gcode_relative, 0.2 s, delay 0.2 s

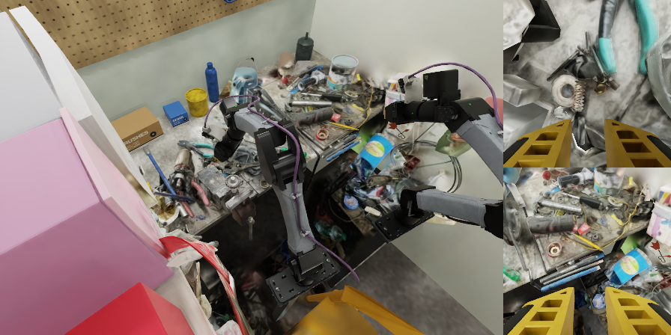R 260 -263 252, 73 -19 -65, -25 -97 -1, 22. L 487 252 61, 22 38 -90, 64 -75 -16, 23. Camera -105 425 827, 52 -27 -81, -45 -89 0

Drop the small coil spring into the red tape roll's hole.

T1 G91 G1 X0.0 Y0.0 Z0.0 A0.0 B0.0 C0.0 S22.6
T2 G91 G1 X-0.1 Y-0.4 Z0.0 A0.0 B0.0 C0.0 S21.8
